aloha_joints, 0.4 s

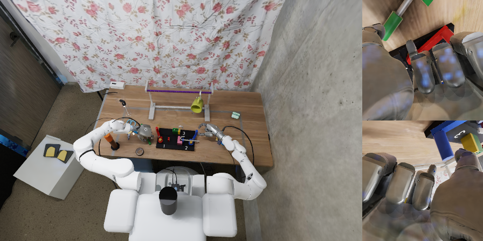R joints -56 -55 -26 -89 -4 23 8, 507 -156 86, 3 70 -71, -100 4 0, 39, tips -65 -136 237, -60 -185 238, -29 -143 139, -8 -144 135, 11 -149 126. L joints -17 74 102 -92 63 -41 24, 434 244 55, 16 8 -98, 48 -88 1, 39, tips -67 142 221, -66 192 223, -33 154 124, -12 156 120, 8 162 113. Camera -193 -43 1420, 51 2 -86, 5 -100 0
[-0.297, 1.298, 1.776, -1.608, 1.101, -0.719, 0.412, 0.41, -0.067, 0.142, 0.221, -0.066, 0.192, 0.223, -0.033, 0.154, 0.124, -0.012, 0.156, 0.120, 0.008, 0.162, 0.113, -0.974, -0.962, -0.453, -1.559, -0.064, 0.396, 0.133, 0.41, -0.065, -0.136, 0.237, -0.060, -0.185, 0.238, -0.029, -0.143, 0.139, -0.008, -0.144, 0.135, 0.011, -0.149, 0.126]

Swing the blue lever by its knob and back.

[-0.297, 1.298, 1.776, -1.608, 1.101, -0.719, 0.411, 0.44, -0.067, 0.143, 0.221, -0.066, 0.192, 0.223, -0.033, 0.154, 0.124, -0.012, 0.156, 0.120, 0.008, 0.162, 0.113, -0.957, -0.922, -0.481, -1.539, -0.096, 0.388, 0.116, 0.44, -0.064, -0.137, 0.237, -0.060, -0.185, 0.238, -0.029, -0.143, 0.139, -0.008, -0.144, 0.134, 0.011, -0.149, 0.126]
